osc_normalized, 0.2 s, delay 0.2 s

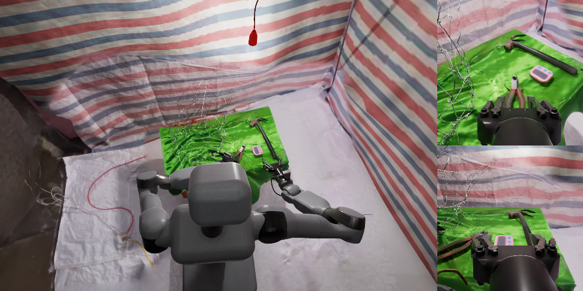R 466 -360 127, 91 20 -36, 22 -98 0, 77. L 498 -155 106, 60 -40 -69, -56 -83 0, 43. Camera -135 -31 1480, 46 -2 -89, -8 -100 -2

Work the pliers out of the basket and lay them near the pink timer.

[0.000, 0.000, 0.000, 0.000, 0.000, 0.000, -0.75, -0.027, 0.019, 0.011, 0.000, 0.000, 0.000, 0.01]
